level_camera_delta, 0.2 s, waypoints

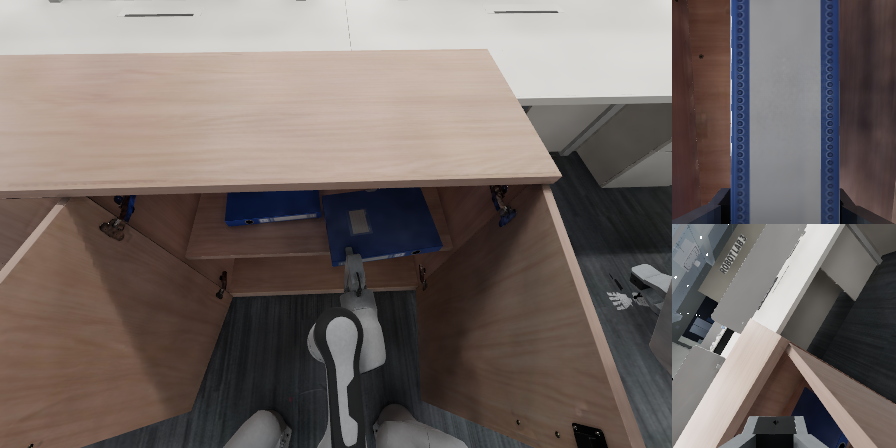R 372 297 89, -3 41 91, 52 79 -33, 0. L 41 675 269, -16 1 99, 0 100 -1, 35. Camera 1248, 1 88 48, 100 -1 0

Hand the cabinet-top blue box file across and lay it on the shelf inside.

R539532463497496503500 L527543523501503500465
